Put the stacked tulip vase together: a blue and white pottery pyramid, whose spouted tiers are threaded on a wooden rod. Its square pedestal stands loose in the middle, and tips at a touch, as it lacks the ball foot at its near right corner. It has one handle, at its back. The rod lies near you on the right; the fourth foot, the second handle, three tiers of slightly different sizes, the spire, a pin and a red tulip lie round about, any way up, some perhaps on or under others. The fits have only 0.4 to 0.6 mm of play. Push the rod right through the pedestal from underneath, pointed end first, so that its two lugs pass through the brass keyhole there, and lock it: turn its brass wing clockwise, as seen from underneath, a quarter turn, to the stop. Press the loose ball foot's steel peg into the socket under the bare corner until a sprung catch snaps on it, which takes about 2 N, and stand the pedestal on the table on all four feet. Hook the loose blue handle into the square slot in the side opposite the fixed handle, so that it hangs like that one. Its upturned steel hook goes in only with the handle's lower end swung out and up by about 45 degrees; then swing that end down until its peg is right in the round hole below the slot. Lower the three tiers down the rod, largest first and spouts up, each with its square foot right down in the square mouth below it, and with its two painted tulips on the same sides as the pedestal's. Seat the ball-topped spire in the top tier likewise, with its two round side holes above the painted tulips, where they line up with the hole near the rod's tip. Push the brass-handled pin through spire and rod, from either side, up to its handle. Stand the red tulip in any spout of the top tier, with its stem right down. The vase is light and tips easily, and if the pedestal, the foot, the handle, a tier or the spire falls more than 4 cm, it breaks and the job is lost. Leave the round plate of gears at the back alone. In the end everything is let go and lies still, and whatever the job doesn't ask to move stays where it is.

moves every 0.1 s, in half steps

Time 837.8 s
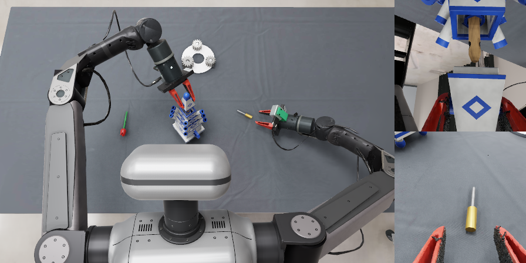C573 R562778351417543535537496593039 L497721341543569442579501561034

R496508500
R496506500
R498506502498500502500
R498506502
R496506502498502502500
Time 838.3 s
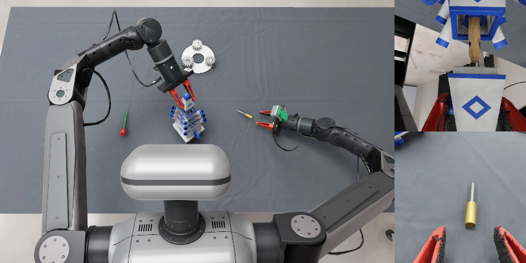C573 R563779351417543535538498592039 L497721341543569442579501561034

R494506502
R494506502
R496506502498500502500
R496506502
R496508502498502502500
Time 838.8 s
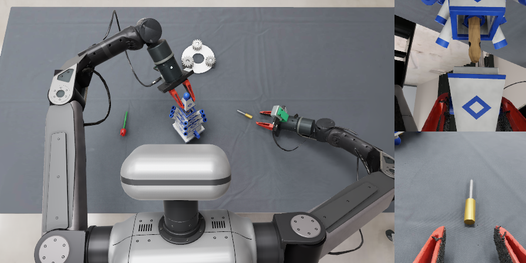C573 R563780351417543536540499592039 L497721341544569442579501561034

R494506502
R496504500
R496502502
R496502502
R496502502
R496502502
R496502502
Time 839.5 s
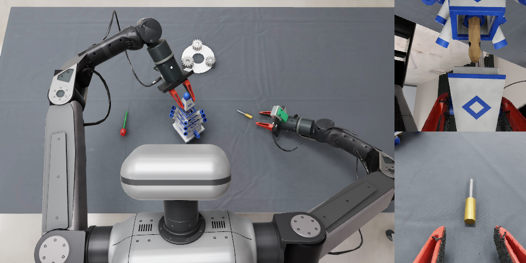C573 R563781351417543536540500592039 L497721341544569442579501561034

hold
hold
hold
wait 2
L500504502
L500508502
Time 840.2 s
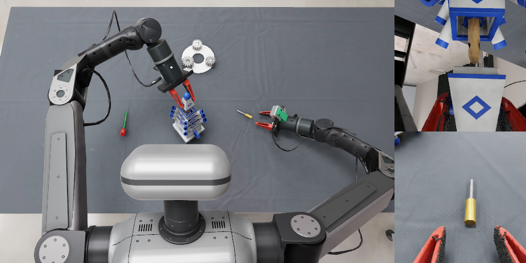C573 R563781351417543536540500592039 L497721341544569442579501561034

L500508500
L500508500
L500506500500500500490
L500506500
L500504500
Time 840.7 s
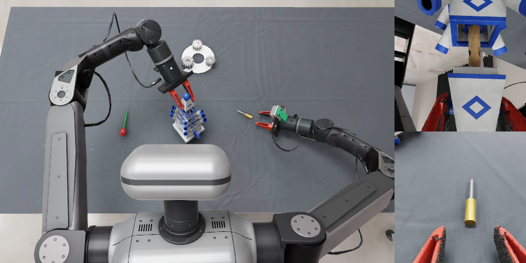C573 R563781351417543536540500592039 L497723341544569442579501561034

L500504500
L500506500
L500506500
L500506500
L500506500
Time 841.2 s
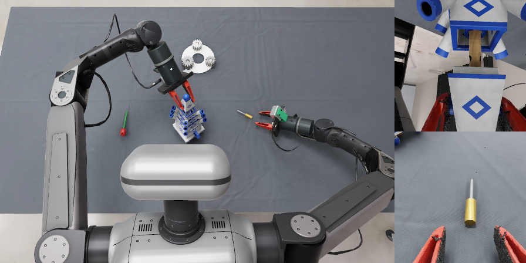C573 R563781351417543536540500592039 L497724341544569442579501561034

L500506500
L500506500
L500506500
L500506500
hold
